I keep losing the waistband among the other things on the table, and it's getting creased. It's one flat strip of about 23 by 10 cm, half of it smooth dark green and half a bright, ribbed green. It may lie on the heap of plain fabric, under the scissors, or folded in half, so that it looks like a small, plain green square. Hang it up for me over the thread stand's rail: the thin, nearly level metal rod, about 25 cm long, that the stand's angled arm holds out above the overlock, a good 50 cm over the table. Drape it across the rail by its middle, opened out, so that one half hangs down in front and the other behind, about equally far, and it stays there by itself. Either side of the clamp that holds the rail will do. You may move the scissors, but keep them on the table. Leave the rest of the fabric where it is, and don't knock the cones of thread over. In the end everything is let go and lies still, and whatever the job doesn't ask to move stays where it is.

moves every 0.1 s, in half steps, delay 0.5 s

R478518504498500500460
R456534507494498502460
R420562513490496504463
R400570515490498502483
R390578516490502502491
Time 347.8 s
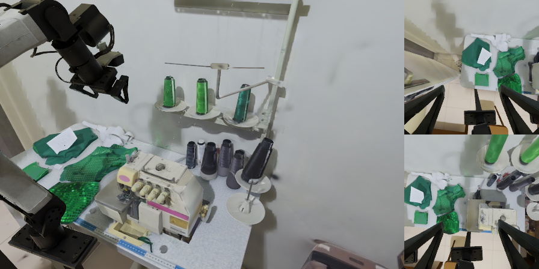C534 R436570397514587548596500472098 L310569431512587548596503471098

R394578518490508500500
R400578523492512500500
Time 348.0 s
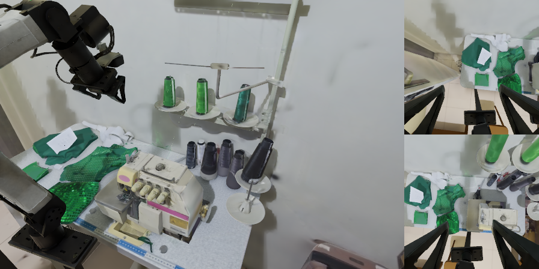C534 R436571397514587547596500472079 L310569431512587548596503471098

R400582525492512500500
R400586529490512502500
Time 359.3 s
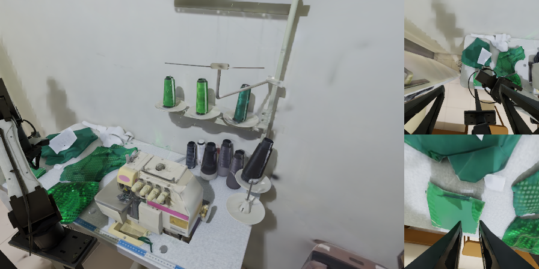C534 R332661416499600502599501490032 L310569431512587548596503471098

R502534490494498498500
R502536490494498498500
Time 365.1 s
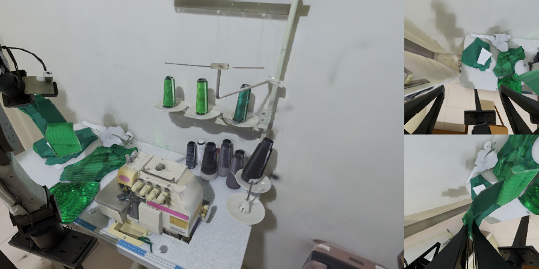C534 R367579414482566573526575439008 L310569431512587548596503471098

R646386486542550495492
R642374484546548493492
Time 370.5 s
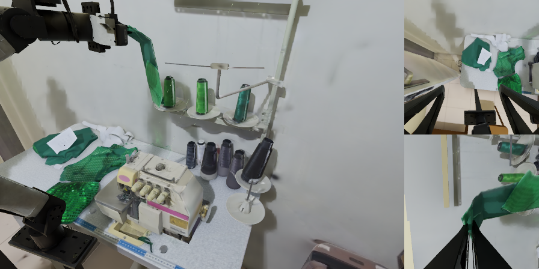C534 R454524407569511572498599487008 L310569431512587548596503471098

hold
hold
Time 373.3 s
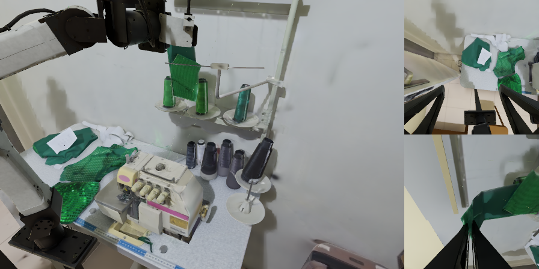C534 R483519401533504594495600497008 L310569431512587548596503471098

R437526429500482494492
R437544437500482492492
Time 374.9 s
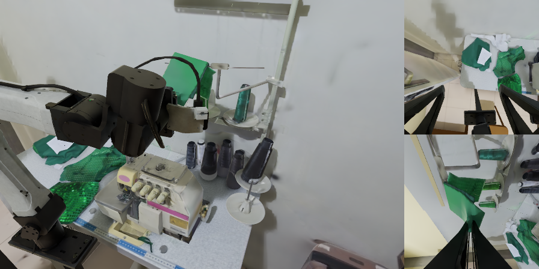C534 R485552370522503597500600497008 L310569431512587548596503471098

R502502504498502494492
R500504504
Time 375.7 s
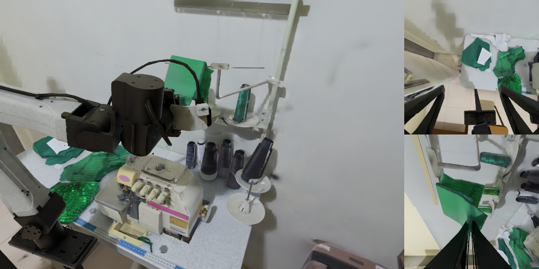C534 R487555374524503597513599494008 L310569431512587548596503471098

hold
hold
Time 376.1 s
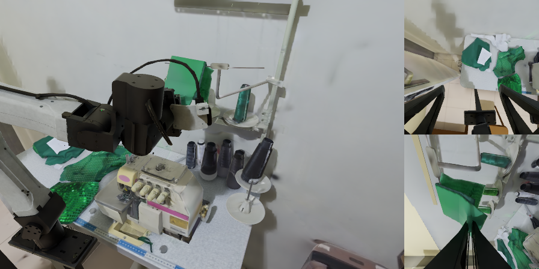C534 R487556374524503597514599493008 L310569431512587548596503471098

hold
hold
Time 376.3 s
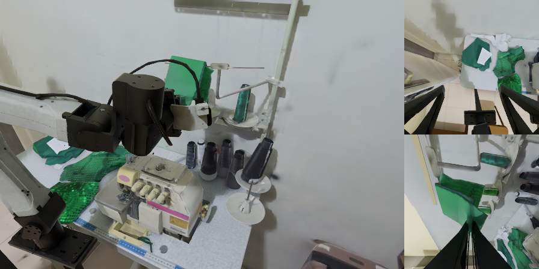C534 R487556374524503597514599493008 L310569431512587548596503471098

hold
hold
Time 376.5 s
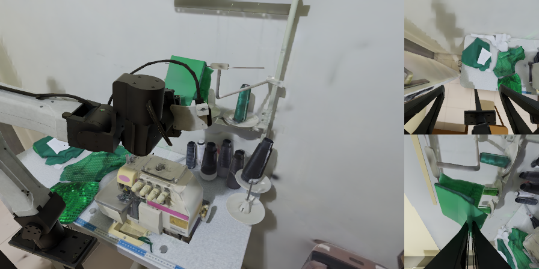C534 R487556374524503597513599493008 L310569431512587548596503471098

hold
hold
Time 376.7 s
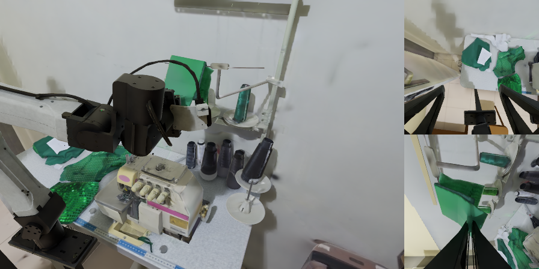C534 R487556374524503597513599493008 L310569431512587548596503471098

R500500500500500500540
R500500500500500500540
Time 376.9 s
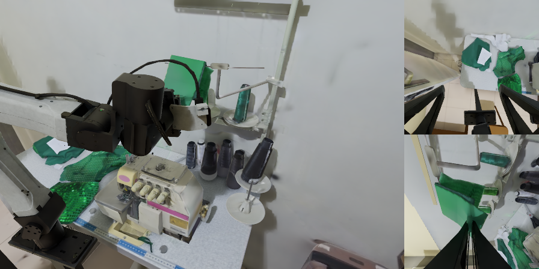C534 R487556374524503597513599493008 L310569431512587548596503471098

R500500500500500500540
R500500500500500500514
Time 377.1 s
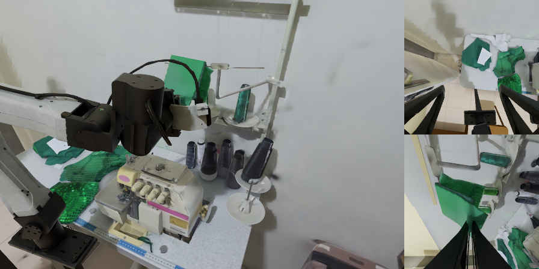C534 R487556374524503597513599493008 L310569431512587548596503471098

R500500500500500500507
hold
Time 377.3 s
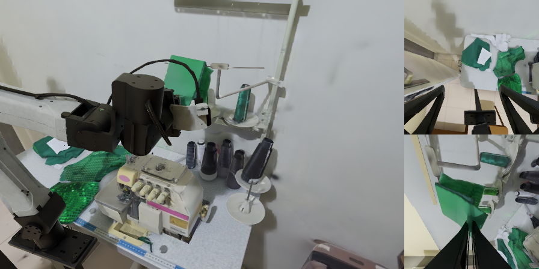C534 R487556374524503597513599493014 L310569431512587548596503471098

hold
hold
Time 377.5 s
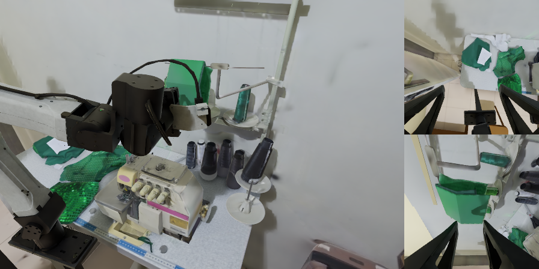C534 R487556374524503597513599493047 L310569431512587548596503471098

hold
hold
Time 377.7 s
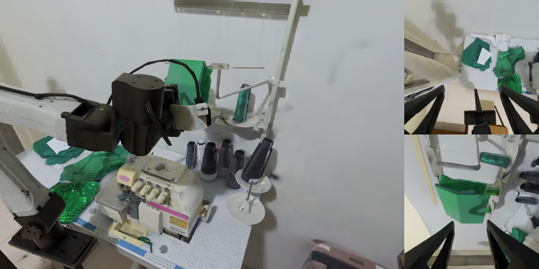C534 R487556374524503597513599493059 L310569431512587548596503471098

R494500488500506500500
R488500476500514500500
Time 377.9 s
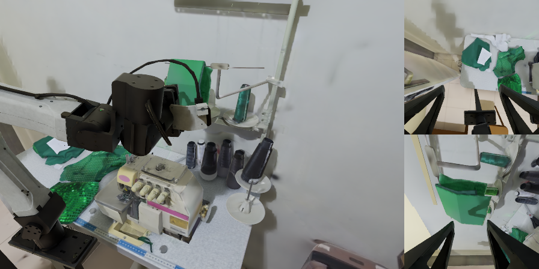C534 R487556374524503597513599493060 L310569431512587548596503471098

R467500462500528500500
R451496453500538500500
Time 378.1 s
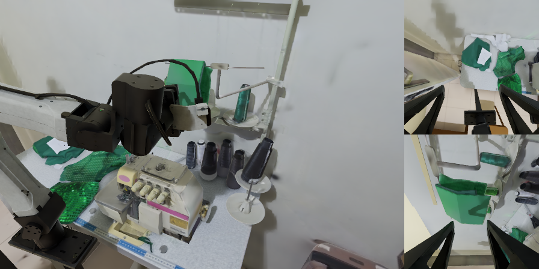C534 R487556374524503597513599493060 L310569431512587548596503471098

R443496461502542500500
R444494471502540502500
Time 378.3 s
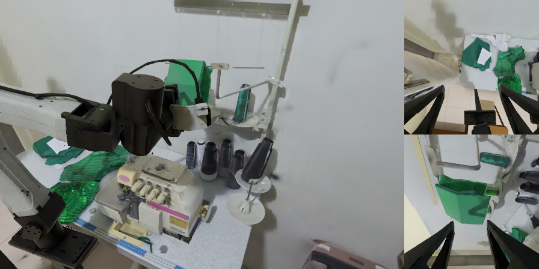C534 R486556374524503597513599493060 L310569431512587548596503471098

R464502479502532506500
R482506480502528510500
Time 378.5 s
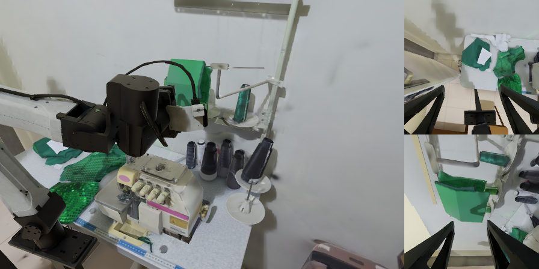C534 R485556374525503597513599493060 L310569431512587548596503471098

R504512482502520512500
R514516484504514512500
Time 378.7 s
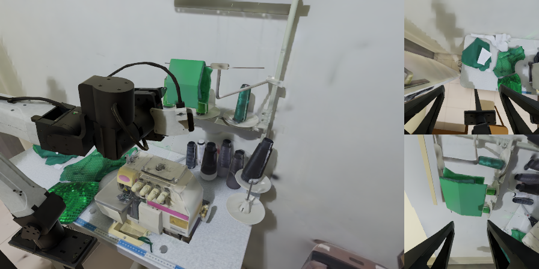C534 R479556370536503593514599491060 L310569431512587548596503471098

R516514488504510510500
R516510490502506508500
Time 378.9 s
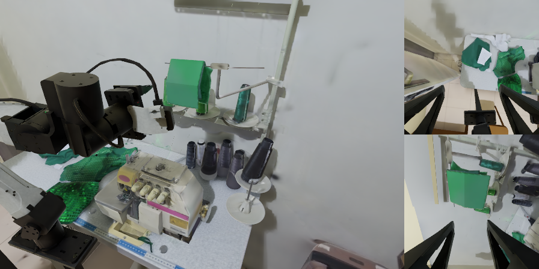C534 R473555369542502591516598490060 L310569431512587548596503471098

R512502492502506504500
R510500492
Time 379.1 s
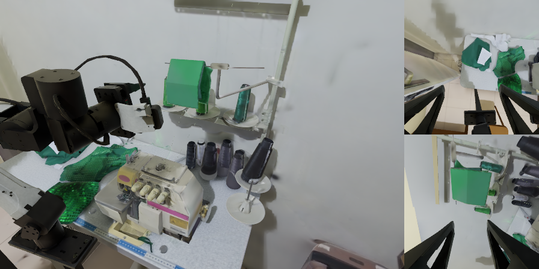C534 R469554368548502588516598489060 L310569431512587548596503471098

R510498494
R506498496
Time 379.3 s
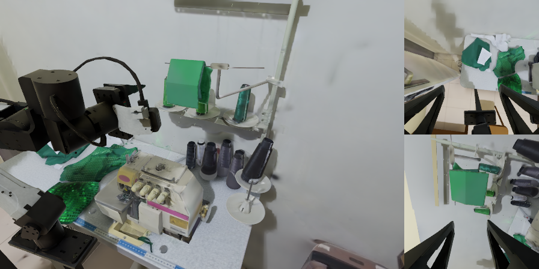C534 R470555368550503586514598489060 L310569431512587548596503471098

R504498498
R502496498
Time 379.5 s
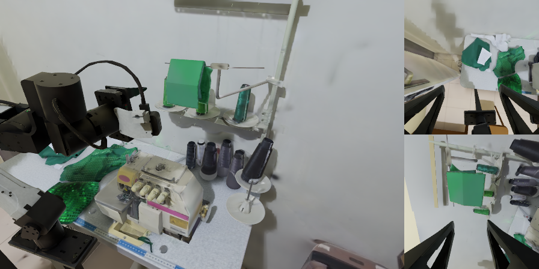C534 R470556367551503586512599489060 L310569431512587548596503471098

R500496500
R500496500
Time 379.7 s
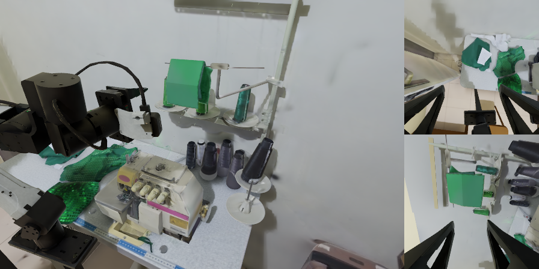C534 R471556367552504585511599489060 L310569431512587548596503471098

R498494502
R498496502
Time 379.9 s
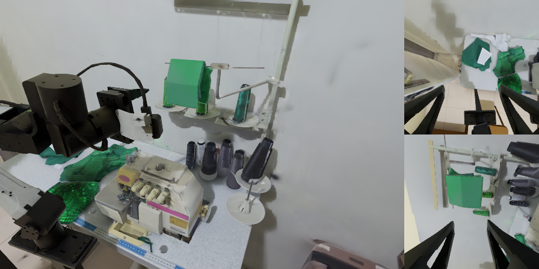C534 R471556367553504585510599489060 L310569431512587548596503471098

hold
hold
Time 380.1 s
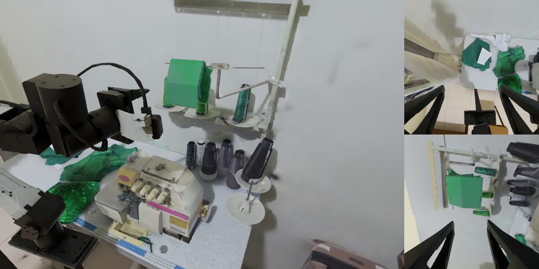C534 R472556366553504585510599489060 L310569431512587548596503471098

hold
hold
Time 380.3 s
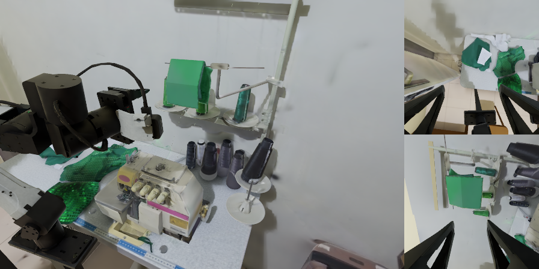C534 R472556366553504585510599489060 L310569431512587548596503471098

hold
hold
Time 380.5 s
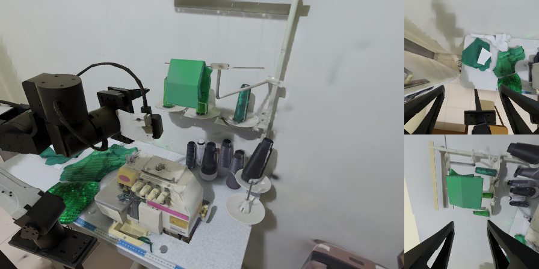C534 R472556366553504585510599489060 L310569431512587548596503471098

hold
hold
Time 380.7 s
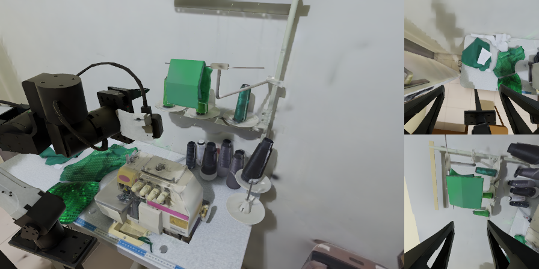C534 R472556366553503585511599489060 L310569431512587548596503471098

hold
hold
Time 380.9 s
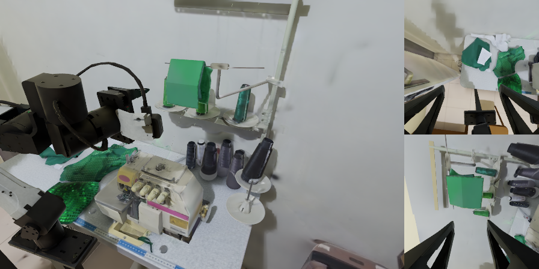C534 R472556366553503585511599489060 L310569431512587548596503471098

hold
hold
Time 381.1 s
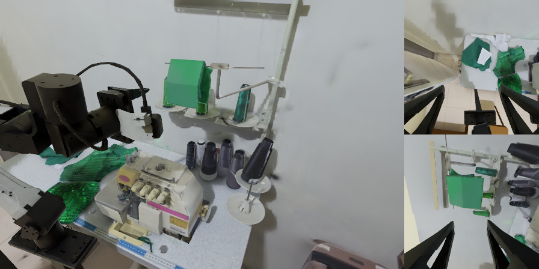C534 R472556366553503585511599489060 L310569431512587548596503471098

done
